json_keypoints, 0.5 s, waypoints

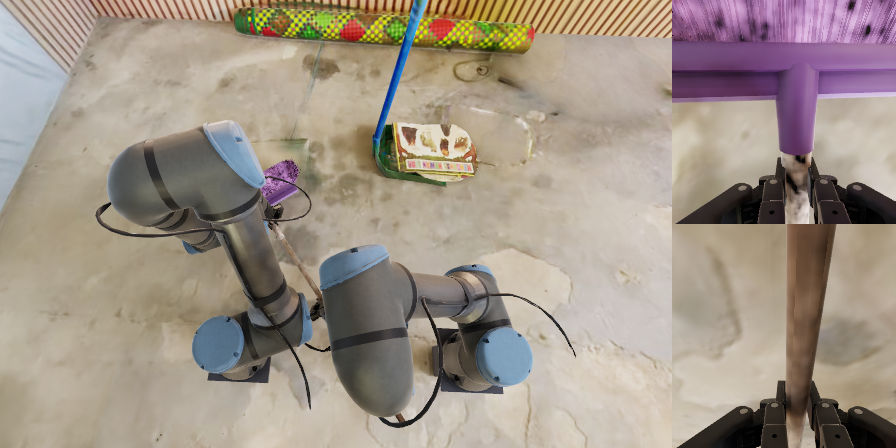R 170 105 72, 39 30 -87, -60 80 0, 20. L 430 298 83, 8 -12 -99, 59 -80 15, 19. Camera -43 51 1183, 40 2 -92, 4 -100 0
{"right": {"points": [123.7, 69.0, 176.5, 182.4, 88.6, 71.7, 158.4, 120.6, 71.9]}, "left": {"points": [419.6, 312.6, 201.6, 441.3, 282.2, 85.8, 418.1, 313.6, 80.0]}}

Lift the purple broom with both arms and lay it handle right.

{"right": {"points": [235.2, 89.0, 178.2, 276.5, 131.6, 73.4, 260.1, 143.1, 73.5]}, "left": {"points": [440.7, 412.5, 203.6, 463.1, 396.3, 86.4, 446.9, 407.7, 83.4]}}
